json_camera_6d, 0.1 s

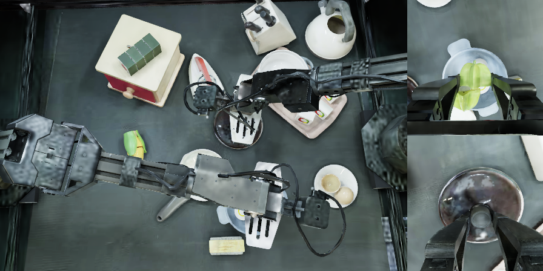R 82 -31 825, -12 23 97, 16 -96 25, 25. L 120 149 722, 22 27 94, -16 96 -24, 41. Camera 819, 1 -25 -97
{"right": {"position": [0.082, -0.031, 0.825], "rotation": [-0.980, -0.182, -0.076, 0.158, -0.956, 0.248], "gripper": 0.025}, "left": {"position": [0.120, 0.149, 0.722], "rotation": [0.961, 0.097, -0.258, -0.162, 0.957, -0.241], "gripper": 0.041}}

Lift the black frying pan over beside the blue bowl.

{"right": {"position": [0.084, -0.029, 0.825], "rotation": [-0.982, -0.175, -0.074, 0.152, -0.957, 0.248], "gripper": 0.018}, "left": {"position": [0.121, 0.149, 0.716], "rotation": [0.957, 0.096, -0.272, -0.164, 0.957, -0.240], "gripper": 0.034}}
